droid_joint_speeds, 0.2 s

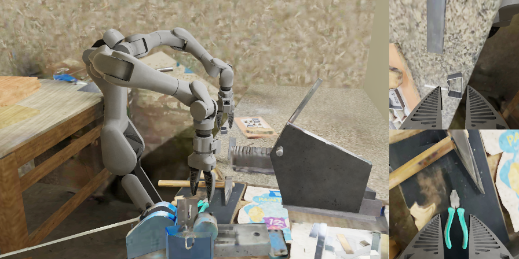R joints 40 -71 -144 -112 42 -58 45, 419 -399 50, -2 -3 -100, 87 -50 0, 62. L joints -21 60 130 -106 -10 51 -65, 475 412 37, -2 26 -97, -99 -11 -1, 56. Camera 533 -1766 812, -10 93 -34, 99 10 0

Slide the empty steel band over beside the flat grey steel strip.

[0.35, -0.03, -0.11, -0.09, -0.12, -0.11, 0.29, 0.47, -0.17, -0.15, 0.30, 0.07, -0.34, -0.05, 0.28, 0.54]
